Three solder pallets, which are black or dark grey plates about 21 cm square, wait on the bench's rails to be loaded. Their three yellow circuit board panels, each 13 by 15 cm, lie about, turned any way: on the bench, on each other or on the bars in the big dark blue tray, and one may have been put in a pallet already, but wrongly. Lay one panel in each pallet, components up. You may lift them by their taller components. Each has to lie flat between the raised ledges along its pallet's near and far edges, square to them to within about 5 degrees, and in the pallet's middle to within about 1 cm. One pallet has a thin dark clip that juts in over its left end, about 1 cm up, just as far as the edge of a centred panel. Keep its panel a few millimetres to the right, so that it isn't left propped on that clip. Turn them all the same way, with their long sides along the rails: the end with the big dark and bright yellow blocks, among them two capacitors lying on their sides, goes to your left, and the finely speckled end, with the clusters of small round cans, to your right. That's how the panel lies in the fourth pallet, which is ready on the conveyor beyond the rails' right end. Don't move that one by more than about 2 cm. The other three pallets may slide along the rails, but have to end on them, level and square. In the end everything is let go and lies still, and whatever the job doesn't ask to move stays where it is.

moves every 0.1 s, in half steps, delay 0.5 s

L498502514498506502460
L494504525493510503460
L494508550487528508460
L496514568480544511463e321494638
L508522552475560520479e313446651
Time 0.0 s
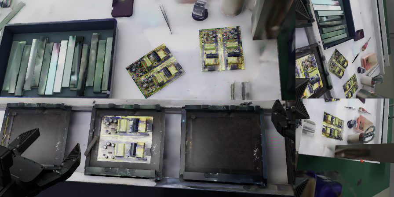C569 R555665304493559580600500509108e580649182 L420663288528557577593502464108e415629161

L523532522469570530488
L545542487470574534500
L556544466474574536500
L565548445478574539500
L561546443483572542500
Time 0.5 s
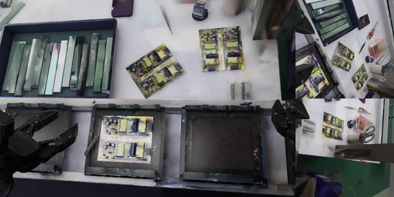C569 R555665304493559580600500509108e580649182 L421667298544571556578501437055e390626182

L554542450491560535500
L541536458494548527500
L534544461497536522500
L534554463499530518500
L525542467496518510500
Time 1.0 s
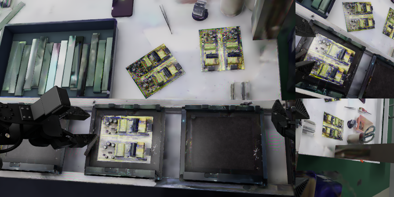C569 R555665304493559580600500509108e580649182 L435678290537592510523501403051e368599219

L515522480495508503500
L505510495
L502504498
hold
hold
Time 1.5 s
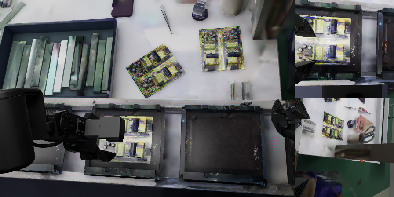C569 R555665304493559580600500509108e580649182 L444688282521598499493501400051e372575249

hold
L502506500
L504514501
L502524498
L503530496
L501528496
L501526496
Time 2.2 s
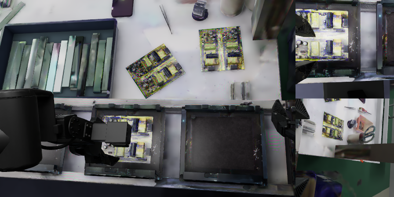C569 R555665304493559580600500509108e580649182 L445690281521598499492500400051e374575254

L500518498
L500510498
L500500500502502500460
L500498502502502500460
L500498500500500500460
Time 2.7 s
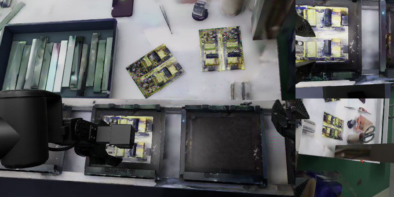C569 R555665304493559580600500509108e580649182 L446696281521598498492500400051e376577257

L500498500500500500465
L500498500500500500465
L498498500500500502465
L500496500
L502492500
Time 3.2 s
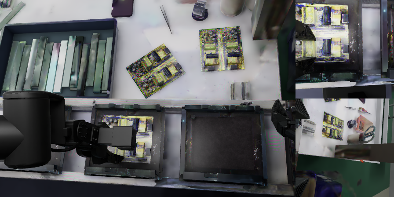C569 R555665304493559580600500509108e580649182 L446697281521598499491500400036e376578257

L506494501
L510496500
L508482499
L504468499
L503430505500506498490
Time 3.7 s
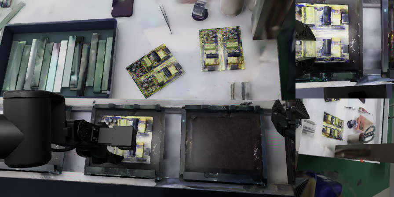C569 R555665304493559580600500509108e580649182 L446696281520598498491500400036e377577258

L501400506502512498490
L503428517504544499490
L507472521504574499490
L498502514500584502490
L496508516499584504490
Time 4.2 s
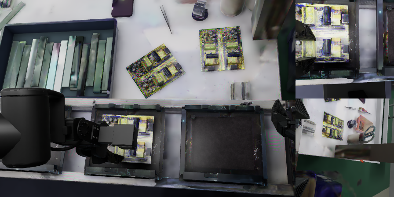C569 R555665304493559580600500509108e580649182 L447689280520598496489498401036e376574257

L495512517499584504490
L500512516500586502490
L501512518500586500490
L503510519500586502490
L505510519500586502490
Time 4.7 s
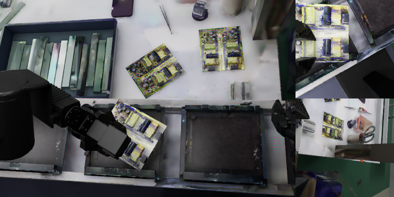C569 R555665304493559580600500509108e580649182 L448680283516598487433501425036e379567257

L509510520500588500490
L507510519500586500490
L509508518498586500490
L511508518498586500490
L513508518500586500490
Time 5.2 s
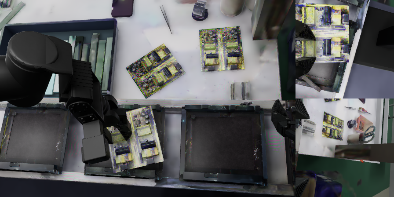C569 R555665304493559580600500509108e580649182 L448682287501598480400500497036e393564272

L516508515500586500490
L517508511498588498490
L517508507496584497490
L517506505498578500490
L516506500498564500490
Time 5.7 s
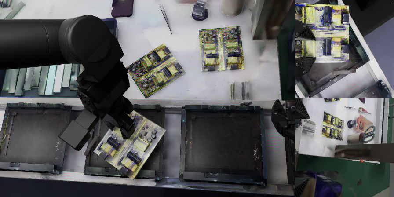C569 R555665304493559580600500509108e580649182 L448685292485598486428499570036e409566283

L512504498496552499490
L505502497498530500490
L503500494500514500490
L503502496498506500490
L505500497
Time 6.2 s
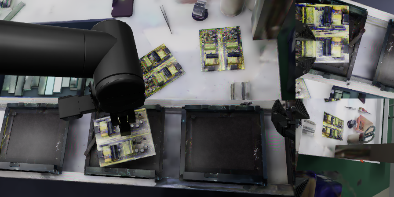C569 R555665304493559580600500509108e580649182 L450686297479598499492499600036e415569286

L504500499
L504500499
L504500499
hold
hold
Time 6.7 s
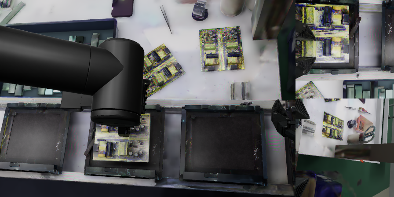C569 R555665304493559580600500509108e580649182 L451687297479598501507500600036e416568287

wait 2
L500508498
L502516498502500500490
L503530496
L505540495500502502490
L501538494
L501534496
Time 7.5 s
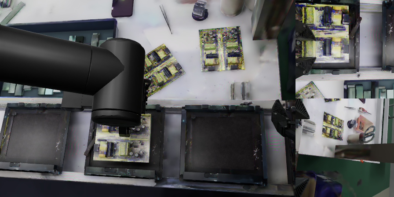C569 R555665304493559580600500509108e580649182 L451687297480598501507500600036e417569287

L498522498
L498512498
L500506500500500500516
L500504500500500500516
L500504500500502500514
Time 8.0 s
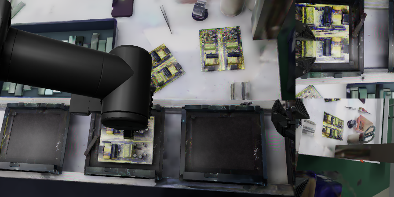C569 R555665304493559580600500509108e580649182 L452695297479598502508499600036e419573289

L500502500500502500506
hold
hold
hold
L500484498
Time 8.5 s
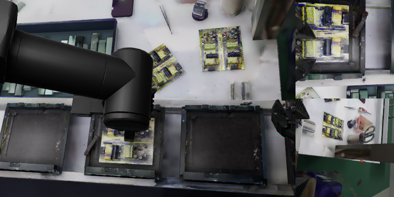C569 R555665304493559580600500509108e580649182 L452696297479598502508499600049e420574289

L500468500
L510434528501488496500
L520412554501476492500
L539436603506458485500
L549472629507444481500
L550504635507440481500
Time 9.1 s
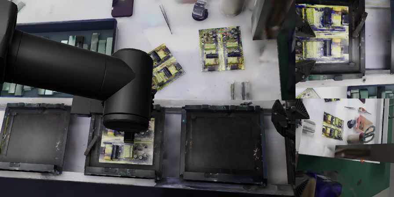C569 R555665304493559580600500509108e580649182 L452692296479598500507501600050e420572288

L551520629507442481500
L541564603506456485500
L530600580505470491500
L516608541501484496500
L508596524498492498500
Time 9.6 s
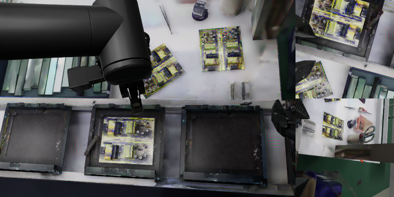C569 R555665304493559580600500509108e580649182 L461683319491600498471500596050e422570288

L500560512e518558501
L497534504e504538499
L504510501
hold
hold
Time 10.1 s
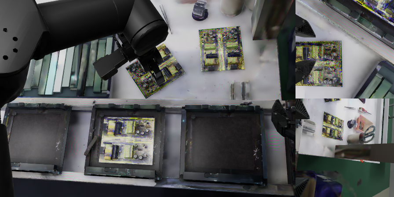C569 R555665304493559580600500509108e580649182 L469703337501600500449500586050e432584292

hold
hold
hold
hold
hold
